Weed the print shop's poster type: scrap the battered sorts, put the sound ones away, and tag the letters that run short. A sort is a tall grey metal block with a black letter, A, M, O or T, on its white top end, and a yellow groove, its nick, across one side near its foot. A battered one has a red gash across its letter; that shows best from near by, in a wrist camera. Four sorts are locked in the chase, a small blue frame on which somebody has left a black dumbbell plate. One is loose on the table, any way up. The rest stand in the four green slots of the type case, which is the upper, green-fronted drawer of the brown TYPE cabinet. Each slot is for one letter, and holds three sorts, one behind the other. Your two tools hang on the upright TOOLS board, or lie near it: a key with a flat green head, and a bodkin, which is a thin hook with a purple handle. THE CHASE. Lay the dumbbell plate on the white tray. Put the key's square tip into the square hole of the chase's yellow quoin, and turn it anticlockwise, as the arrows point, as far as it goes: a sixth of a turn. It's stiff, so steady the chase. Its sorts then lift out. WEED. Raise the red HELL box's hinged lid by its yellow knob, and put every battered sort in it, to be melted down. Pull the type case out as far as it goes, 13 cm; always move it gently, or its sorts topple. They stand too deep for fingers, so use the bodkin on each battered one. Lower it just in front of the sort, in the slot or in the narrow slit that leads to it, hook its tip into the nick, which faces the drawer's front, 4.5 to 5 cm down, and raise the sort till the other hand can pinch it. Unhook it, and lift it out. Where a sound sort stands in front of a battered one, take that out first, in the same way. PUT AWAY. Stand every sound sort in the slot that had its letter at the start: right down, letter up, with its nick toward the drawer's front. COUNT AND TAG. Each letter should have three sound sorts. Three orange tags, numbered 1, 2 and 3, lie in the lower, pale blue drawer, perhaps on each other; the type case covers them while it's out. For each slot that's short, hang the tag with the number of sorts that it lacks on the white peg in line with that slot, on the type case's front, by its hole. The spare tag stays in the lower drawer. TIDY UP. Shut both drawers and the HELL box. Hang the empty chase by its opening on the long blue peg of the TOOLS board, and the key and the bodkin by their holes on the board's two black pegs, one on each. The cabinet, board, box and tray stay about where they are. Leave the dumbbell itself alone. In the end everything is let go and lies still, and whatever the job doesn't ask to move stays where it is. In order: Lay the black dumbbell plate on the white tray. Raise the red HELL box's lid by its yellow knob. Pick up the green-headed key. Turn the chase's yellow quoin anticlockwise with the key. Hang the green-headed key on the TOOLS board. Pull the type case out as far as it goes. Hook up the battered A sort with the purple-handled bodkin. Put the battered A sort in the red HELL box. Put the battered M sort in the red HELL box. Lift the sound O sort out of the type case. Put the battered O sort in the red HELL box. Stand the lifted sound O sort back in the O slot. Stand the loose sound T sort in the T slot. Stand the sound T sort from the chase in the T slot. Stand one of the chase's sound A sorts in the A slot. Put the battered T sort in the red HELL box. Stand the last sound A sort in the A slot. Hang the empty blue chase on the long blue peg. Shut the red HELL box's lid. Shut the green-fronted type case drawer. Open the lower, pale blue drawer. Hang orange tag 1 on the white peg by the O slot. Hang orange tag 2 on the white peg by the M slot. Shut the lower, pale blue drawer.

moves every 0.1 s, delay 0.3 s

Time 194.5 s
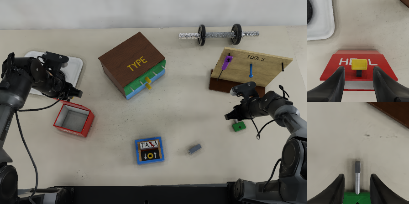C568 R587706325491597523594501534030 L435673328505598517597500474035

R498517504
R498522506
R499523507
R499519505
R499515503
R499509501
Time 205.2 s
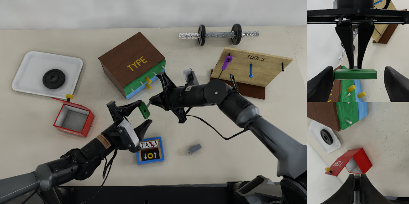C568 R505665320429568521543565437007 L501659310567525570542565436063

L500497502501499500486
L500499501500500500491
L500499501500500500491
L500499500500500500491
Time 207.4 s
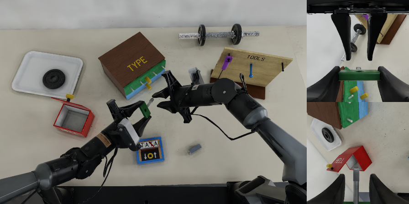C568 R510659319428566521543566438029 L501658311566524571543565438046

R523508474504497493500
R517510479510493488500
R511512486515491485507
R506512493517490484507
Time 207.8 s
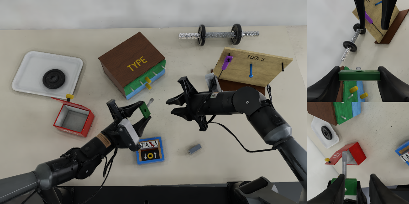C568 R520657310429567521545566439029 L501659311566525571542565437046

R504512498519491485507
R503511500519491486505
R503511501520490487506
R502510501520490487500
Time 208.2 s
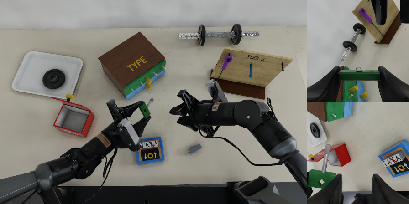C568 R522660305437574524561566457037 L501659311566525571543565437046

R502510500520489487506
R501509500520488488500
R501509501520488489506
R500508500520488490500
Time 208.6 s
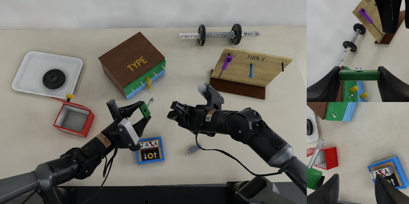C568 R522664304444576532575563479044 L501658311566525571543565437046

R500508500521487491506
R499507499521486491500
R498506499520486492506
R498506498520485493500
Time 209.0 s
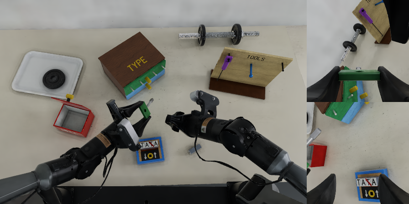C568 R522669303448575539584555507053 L501658311566525571543565437046

R498505498520485494506
R497505497520484494500
R496505496520483494506
R496505495520483494505
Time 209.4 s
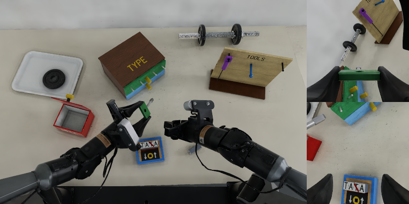C568 R522672302447572545585543531060 L501658311566525571543565437046

R497505495519482495507
R497505495518482496505
R496505495517483496506
R496504496515485497500
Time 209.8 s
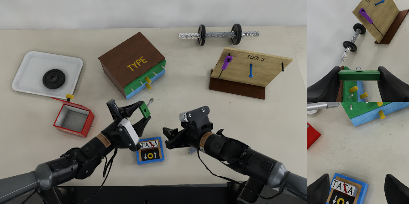C568 R522675301443567549580529553068 L501658311566525571543565437046

R497502497512489498500
R498501497510491498500
R498502497509492498500
R498503497509492498500
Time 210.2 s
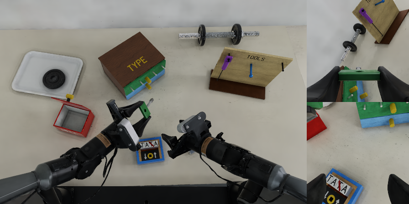C568 R521677300439563548572519567073 L501658311566525571543565437046

R498506496512488496509
R497509495515485495509
R496512495516483494510
R496513495516483494506
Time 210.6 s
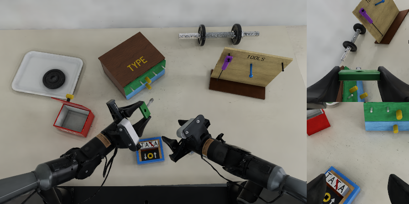C568 R521678299435560548563507577079 L501658311566525571543565437046

R495514496515481494510
R495516496513479494508
R494518494510477495512
R493520491506475496509
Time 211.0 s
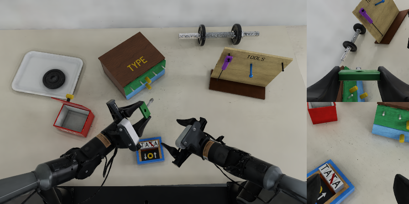C568 R520683299431557545548489587092 L501658311566525571543565437046

R493521489501474499506
R493520487497473501500
R492519486496473503500
R492517486496473504500
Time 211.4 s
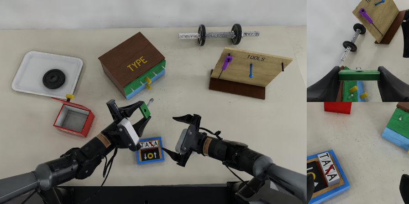C568 R520691299425559530524481595103 L501658311566525571543565437046

R493519487495474506500
R493520487494475507500
R495512489496482506500
R496510491496487506500
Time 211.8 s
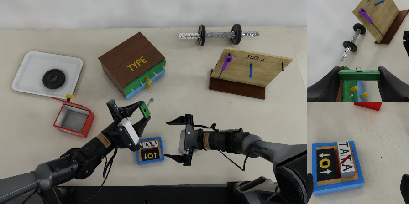C568 R518697296419558508500487599103 L501658311566525571543565437046

R498510493495490506500
R498510494494491505500
R498508493494491505500
R498506493495492505500
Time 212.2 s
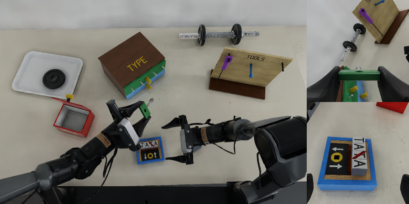C568 R517703295417555492485492599103 L501658311566525571543565437046

R499503494496495504500
R499502494497496504500
R499502495497495504500
R499503495496494505500
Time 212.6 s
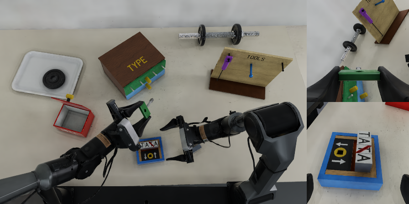C568 R517707294416552484478496598103 L501658311566525571543565437046

R499503495496495505500
R499500495497496504500
R499498495498497503500
R499496495498498503500
